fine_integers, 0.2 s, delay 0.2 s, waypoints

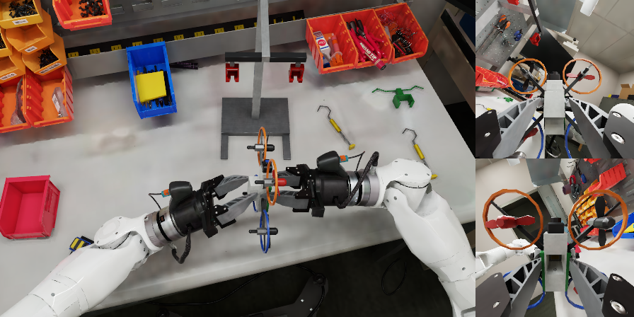R 367 -31 222, 17 98 10, 88 -10 -47, 39. L 373 -2 230, 7 -94 35, -88 10 46, 47. Camera 85 87 916, 46 -10 -88, -22 -98 0
36662,-3099,22248,-13948,-6789,-10044,3875,37320,-226,22965,11289,-5975,9831,4717

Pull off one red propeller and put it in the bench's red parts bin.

36613,-3104,22261,-13933,-6793,-10061,0,35824,3888,21310,11385,-6070,9799,2830
